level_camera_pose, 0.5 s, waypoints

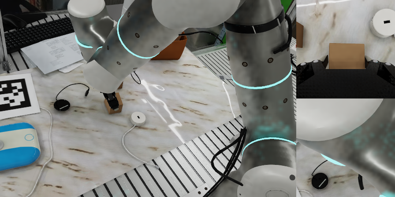R 41 798 747, 36 92 15, 40 0 -92, 65. Camera 831, 16 70 70, 97 -23 0
R510699437536592515540500408065

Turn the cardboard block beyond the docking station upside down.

R510694437517598507540500408026
